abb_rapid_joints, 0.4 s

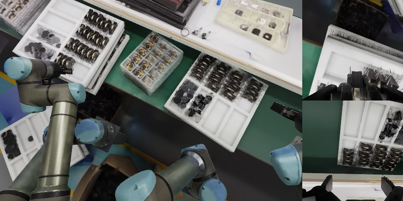R joints 45 -127 110 -95 -70 -41, 374 -360 421, 49 0 -87, 0 100 0, 88. L joints 121 -129 141 -126 -95 10, 214 560 210, 38 14 -91, -35 94 0, 21. Camera 67 17 1000, 23 11 -97, 43 -90 0
T_ROB_R: MoveAbsJ [44.6,-127.4,109.9,-94.7,-69.8,-40.7], vmax, fine, tool0;
T_ROB_R: g_MoveTo 87.6;
T_ROB_L: MoveAbsJ [120.7,-128.9,140.6,-125.7,-94.8,9.8], vmax, fine, tool0;
T_ROB_L: g_MoveTo 20.9;

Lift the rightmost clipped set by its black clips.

T_ROB_L: MoveAbsJ [118.6,-128.6,137.6,-122.7,-95.4,12.5], vmax, fine, tool0;
T_ROB_L: g_MoveTo 0.0;
